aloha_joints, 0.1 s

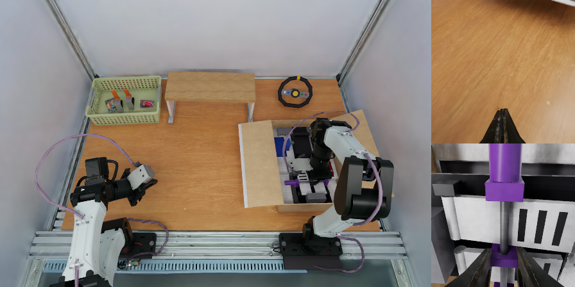R joints -5 90 57 -70 4 -96, 203 -334 72, -23 -6 -97, 97 2 -23, 21. L joints 12 40 27 -52 51 60, 168 208 136, 42 -70 -57, -86 -51 -1, 0. Camera -167 3 961, 50 0 -86, 0 -100 0
[0.214, 0.694, 0.465, -0.909, 0.890, 1.044, 0.00, -0.080, 1.569, 1.000, -1.227, 0.077, -1.671, 0.22]

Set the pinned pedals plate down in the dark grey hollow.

[0.214, 0.694, 0.465, -0.909, 0.890, 1.044, 0.00, -0.086, 1.583, 0.938, -1.137, 0.069, -1.679, 0.06]
